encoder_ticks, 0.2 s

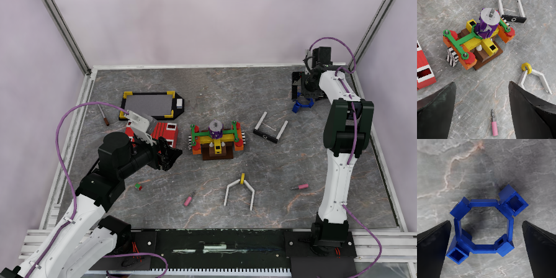R joints -4 136 113 -38 -1 -3, 548 -341 40, 50 -1 -87, -2 -100 0, 83. L joints -24 41 33 -12 16 -12, 235 142 211, 72 -62 -32, -55 -78 28, 60. Camera -172 6 956, 50 3 -86, 1 -100 -3
2003,3600,3336,1621,2037,2018,83,1779,2514,2424,1914,2235,1916,60

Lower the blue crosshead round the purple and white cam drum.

2004,3601,3333,1627,2035,2015,83,1779,2514,2424,1913,2235,1916,60
